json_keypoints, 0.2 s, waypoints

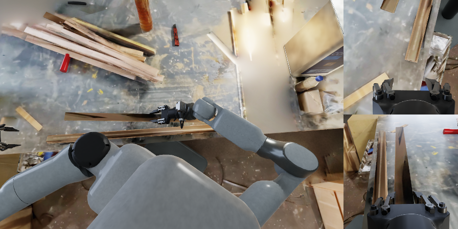R 227 219 112, -43 68 -59, 84 53 -1, 40. L -216 674 161, 17 -13 -98, -60 -80 0, 72. Camera 111 12 972, 21 14 -97, 56 -83 0
{"right": {"points": [278.8, 138.0, 183.2, 201.5, 203.3, 112.1, 252.1, 235.3, 111.7]}, "left": {"points": [-236.4, 689.3, 278.1, -243.8, 637.3, 160.9, -189.0, 710.8, 160.6]}}

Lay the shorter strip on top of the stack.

{"right": {"points": [243.7, 143.5, 172.1, 183.6, 220.8, 102.0, 200.6, 231.4, 101.9]}, "left": {"points": [-235.2, 688.4, 278.4, -244.2, 637.4, 160.8, -188.4, 710.8, 160.8]}}
